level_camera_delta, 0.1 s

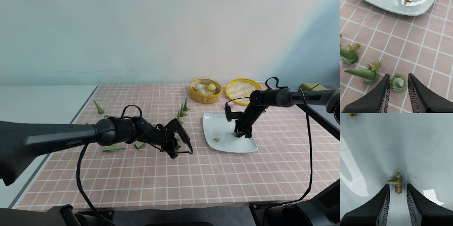R 344 491 328, 0 100 -3, 20 3 98, 23. L 27 440 240, 56 80 22, 37 -1 -93, 24. Camera 515, 0 72 69, 100 0 0

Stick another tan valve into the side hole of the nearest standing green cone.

R500501500501500500477 L500500500500500500476
